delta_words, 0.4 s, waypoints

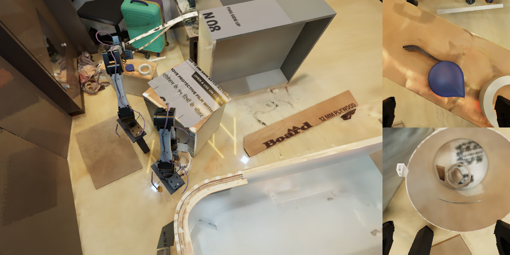R -109 1296 451, 10 99 5, -2 6 -100, 89. L -523 1136 1165, -12 83 54, 98 0 22, 89. Camera 1559, 0 90 44, 100 0 0

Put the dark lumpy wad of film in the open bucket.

R up 2 near 7 tipnear 1 open 1 L right 0 tipaway 0 open 1
